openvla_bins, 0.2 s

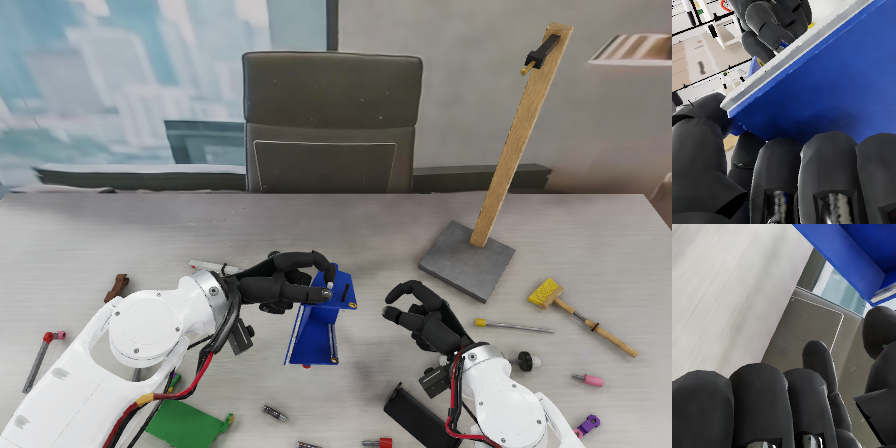R 89 135 674, -95 -29 13, -23 32 -92, 27, tips -20 -130 193, -10 -164 193, -19 -117 104, -9 -115 98, 5 -116 88. L -9 91 595, 98 15 -17, 21 -32 92, 12, tips -12 146 196, -9 161 188, -13 122 113, 1 121 103, 13 122 90. Camera 695, 0 -69 -73

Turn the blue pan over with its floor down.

120 127 135 126 123 141 46 131 124 126 130 132 125 128 128 128 128 128 128 128 128 128 128 125 127 122 132 117 0 128 128 128 128 128 128 128 128 128 128 128 128 128 128 128
